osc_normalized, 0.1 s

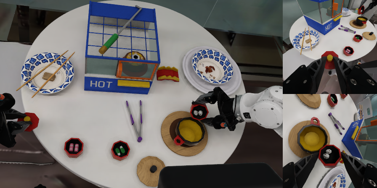R 387 -249 105, 37 50 -78, 64 47 60, 55. L 367 277 125, 41 -56 -72, -81 -59 -1, 16. Camera 5 141 856, 50 -23 -83, -13 -97 19

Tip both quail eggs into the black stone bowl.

[-0.011, 0.006, 0.001, -0.047, -0.100, 0.003, 0.56, 0.000, 0.000, 0.000, 0.000, 0.000, 0.000, 1.00]
